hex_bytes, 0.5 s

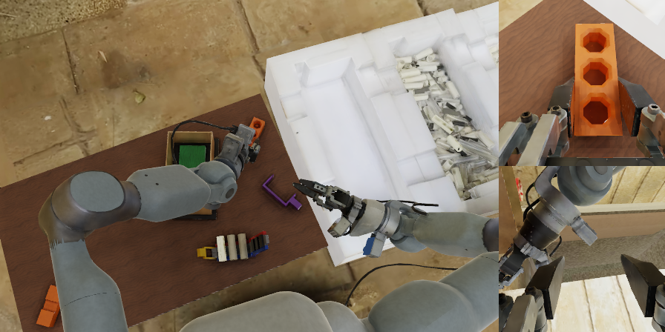R 119 1083 301, -90 -23 36, 21 -97 -11, 52. L 6 1253 483, 29 71 65, 92 -1 -40, 34. Camera 1447, 0 95 30, 100 0 0

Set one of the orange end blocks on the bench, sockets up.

8018017F88008008007D67F380181C800801809FFF
